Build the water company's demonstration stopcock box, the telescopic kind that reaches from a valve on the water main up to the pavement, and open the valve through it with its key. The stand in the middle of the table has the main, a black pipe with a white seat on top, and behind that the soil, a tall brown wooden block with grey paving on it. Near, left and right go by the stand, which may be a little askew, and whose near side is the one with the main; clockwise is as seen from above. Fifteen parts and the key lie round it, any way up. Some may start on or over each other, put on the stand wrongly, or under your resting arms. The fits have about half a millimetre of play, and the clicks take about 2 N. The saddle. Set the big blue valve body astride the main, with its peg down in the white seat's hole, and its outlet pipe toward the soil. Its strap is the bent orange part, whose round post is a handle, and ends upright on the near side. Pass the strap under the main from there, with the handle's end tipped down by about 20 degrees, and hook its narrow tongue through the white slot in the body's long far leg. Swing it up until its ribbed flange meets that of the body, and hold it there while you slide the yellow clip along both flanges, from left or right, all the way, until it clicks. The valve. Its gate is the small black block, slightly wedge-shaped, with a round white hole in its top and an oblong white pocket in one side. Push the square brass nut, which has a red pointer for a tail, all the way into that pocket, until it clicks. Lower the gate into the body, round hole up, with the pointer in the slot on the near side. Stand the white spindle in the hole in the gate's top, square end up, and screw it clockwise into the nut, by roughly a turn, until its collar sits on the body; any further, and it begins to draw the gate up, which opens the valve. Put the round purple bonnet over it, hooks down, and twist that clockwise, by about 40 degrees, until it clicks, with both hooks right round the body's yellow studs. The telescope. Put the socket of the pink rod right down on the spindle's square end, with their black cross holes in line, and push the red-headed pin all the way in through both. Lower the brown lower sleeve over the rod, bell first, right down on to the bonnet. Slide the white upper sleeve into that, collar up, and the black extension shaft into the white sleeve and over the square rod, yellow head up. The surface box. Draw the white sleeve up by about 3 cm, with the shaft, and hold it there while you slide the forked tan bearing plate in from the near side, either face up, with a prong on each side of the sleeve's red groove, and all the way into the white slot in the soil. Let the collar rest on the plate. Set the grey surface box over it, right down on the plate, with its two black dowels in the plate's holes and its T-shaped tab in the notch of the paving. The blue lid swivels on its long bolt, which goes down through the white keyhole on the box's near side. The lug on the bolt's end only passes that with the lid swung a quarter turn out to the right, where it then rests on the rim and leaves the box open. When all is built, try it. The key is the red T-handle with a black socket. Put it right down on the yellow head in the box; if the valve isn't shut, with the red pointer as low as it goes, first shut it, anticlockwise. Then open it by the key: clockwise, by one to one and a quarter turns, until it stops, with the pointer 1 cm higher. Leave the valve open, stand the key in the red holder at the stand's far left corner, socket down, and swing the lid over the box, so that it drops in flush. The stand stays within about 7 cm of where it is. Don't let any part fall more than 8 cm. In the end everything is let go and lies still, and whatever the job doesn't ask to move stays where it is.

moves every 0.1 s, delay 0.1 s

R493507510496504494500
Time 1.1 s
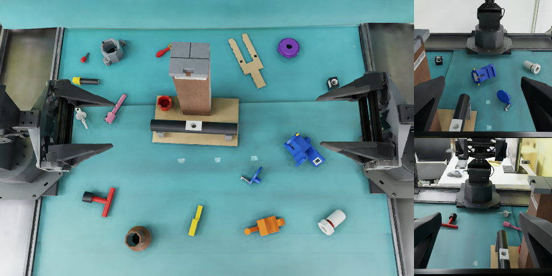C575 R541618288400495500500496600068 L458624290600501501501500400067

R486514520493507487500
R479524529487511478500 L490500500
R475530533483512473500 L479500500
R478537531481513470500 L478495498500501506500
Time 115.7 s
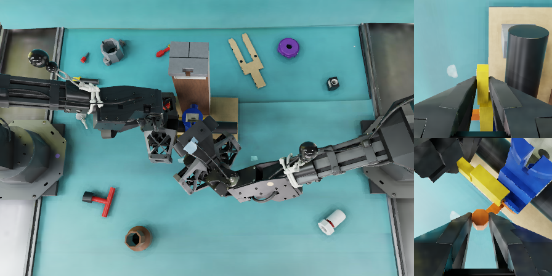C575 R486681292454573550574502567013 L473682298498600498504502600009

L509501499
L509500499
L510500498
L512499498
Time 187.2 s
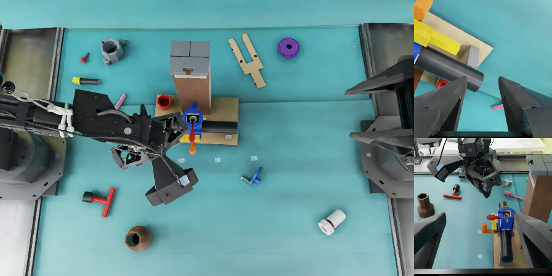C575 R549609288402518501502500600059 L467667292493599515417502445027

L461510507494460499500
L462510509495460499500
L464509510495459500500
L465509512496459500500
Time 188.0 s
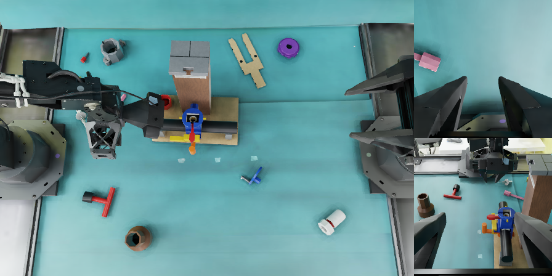C575 R549609288402518501502500600059 L441673299488599494506495400027

L472509515496458502500
L473509516496459502500
L474509516497459502500
L475509516497459502500
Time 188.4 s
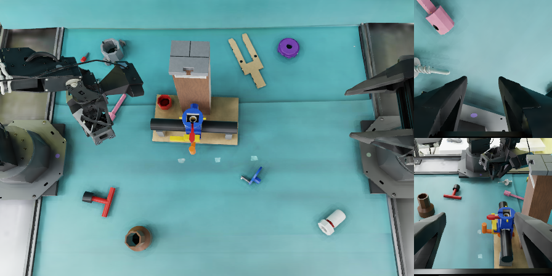C575 R549609288402518501502500600060 L432676305491598485556493417027

L476508516497459502500
L477508516496458502500
L477509516496458503500
L478508516495459503500
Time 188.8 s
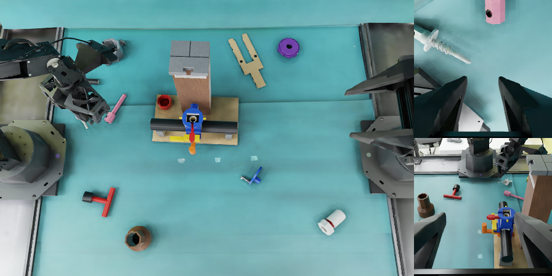C575 R549609288402518501502500600060 L423678311498598479590492457027

L478508516495459503500
L479508517495459502500
L479509517494458503500
L479509518493459503500
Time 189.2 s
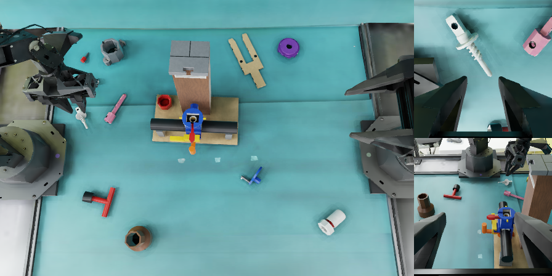C575 R549609288402518501502500600060 L416680318507597476599494509027

L479509518493459503500
L485513511494471502500
L492518504495482501500
L497514499497492501500
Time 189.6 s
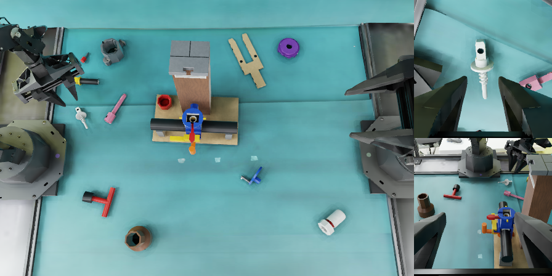C575 R549609288402518501502500600060 L410683324516596476586498550027

L499508498498497501500
L499505497
L499504497
L499504497
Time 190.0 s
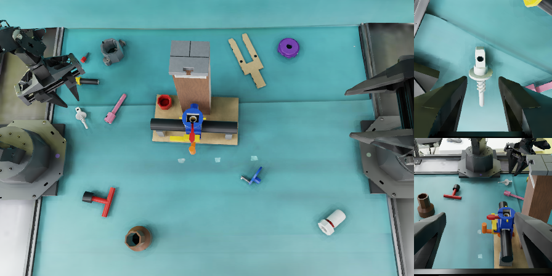C575 R549609288402518501502500600060 L410685324517596476584499554027

L499504497
L499503497
L499502498
hold
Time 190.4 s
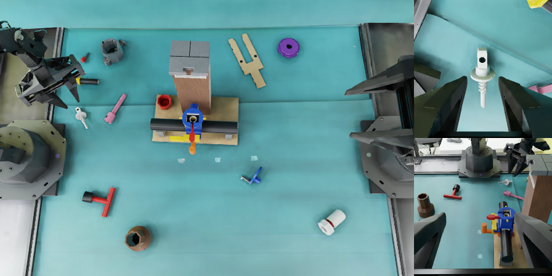C575 R549609288402518501502500600060 L409685324516595475584500554027

hold
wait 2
L500503500
L500506501
L500508501
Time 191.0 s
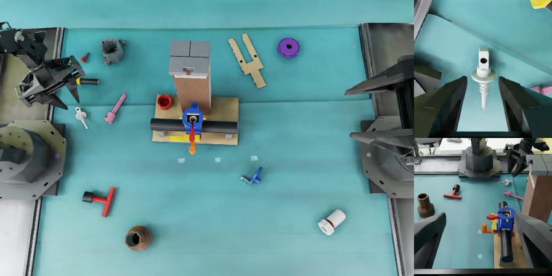C575 R549609288402518501502500600060 L409686323516595474584500554027

L500507501
L501507500
L502507498501502499500
L502507497
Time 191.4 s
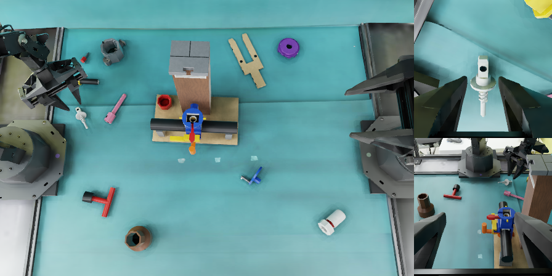C575 R549609288402518501502500600060 L409689324516595474584500555027

L503507497
L503507497
L503507497
L503507497
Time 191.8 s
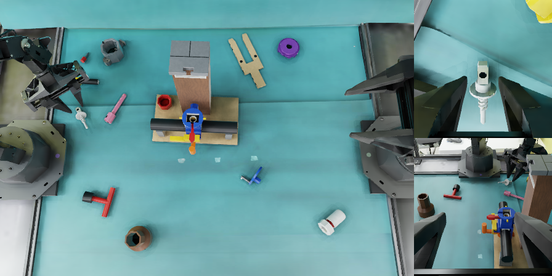C575 R549609288402518501502500600060 L410691323517595475584500555027

L503508497
L502507497
L502506498
L501505498
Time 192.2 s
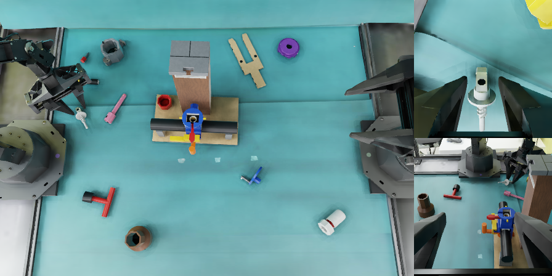C575 R549609288402518501502500600060 L410694323517595475584499555027

L501504499
L501504499
L501503499
L500500500500500500500
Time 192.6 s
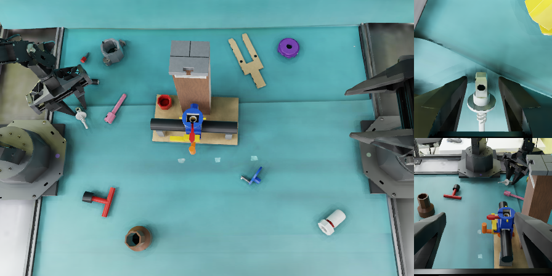C575 R549609288402518501502500600060 L410695323517595475584499555027

L500500500
L500499499
L500498499
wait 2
L500498501
L500498500500501500472
L500498500500500500472
L500499500500500500486
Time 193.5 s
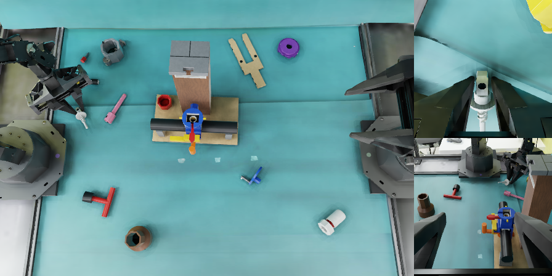C575 R549609288402518501502500600060 L410695322517595475584500555012

L500500500500500500491
L500500500500500500491
L500500500500500500491
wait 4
L503488499502502499491
L505475499503504498491
L524463497511514494491
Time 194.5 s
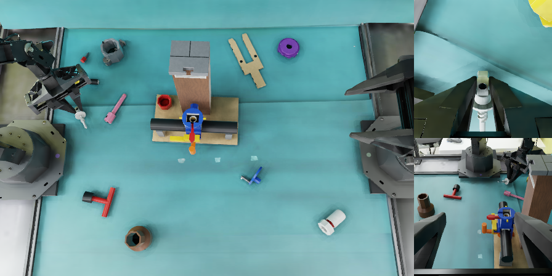C575 R549609288402518501502500600060 L410692322517595475584499554009

L541457496519524490491
L555454493521530487491
L560452492519530485491
L562453492519527484491
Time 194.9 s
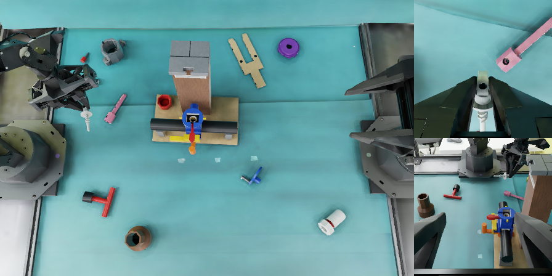C575 R549609288402518501502500600060 L424679319523597488594481527009

L563453492519525482491
L557459494524521477491
L550465496527518472491
L544470498529515470491
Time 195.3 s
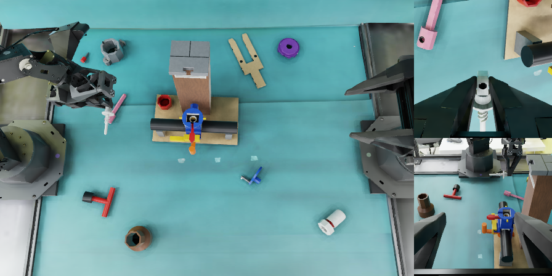C575 R549609288402518501502500600060 L443665315543590502590458492009

L540474496528513470491
L541475494528513471491
L542474494528512471491
L542474494528510473491
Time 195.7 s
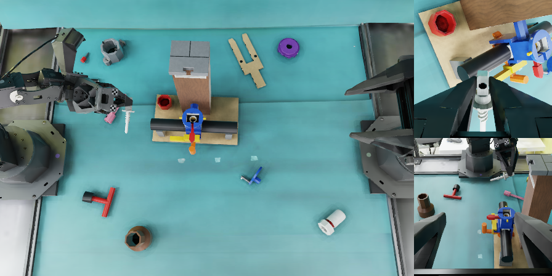C575 R549609288402518501502500600060 L457657313573566519567437460009

L541477495527508475491
L539479494531511479491
L538480493537515483491
L535482491539517486491
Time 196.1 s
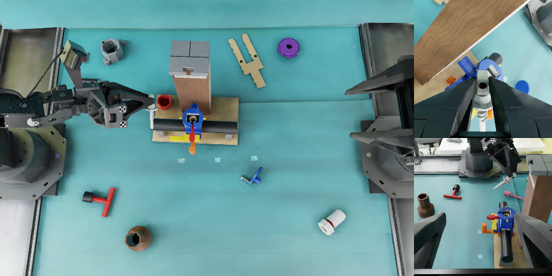C575 R549609288402518501502500600060 L470649312590534527543441432009

L532484491539518488491
L532485491537520487491
L533484492536521485491
L531487493531520484491
